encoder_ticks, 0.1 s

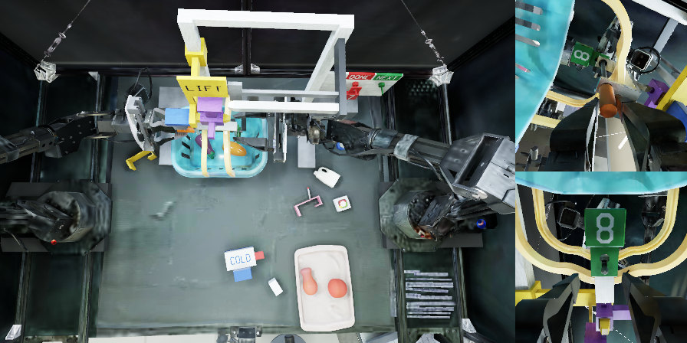R joints -36 11 34 -43 -54 28, 194 10 225, 2 100 -1, -100 2 0, 43. L joints 61 1 55 -113 73 36, 196 152 207, -1 -100 -1, 40 -2 92, 15. Camera 1 -1 899, 14 -3 -99, 0 -100 3
1638,2178,2432,1557,1431,2367,43,2745,2055,2676,762,2875,2455,15

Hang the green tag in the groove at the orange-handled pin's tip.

1642,2171,2431,1563,1427,2365,44,2745,2055,2676,762,2875,2455,0
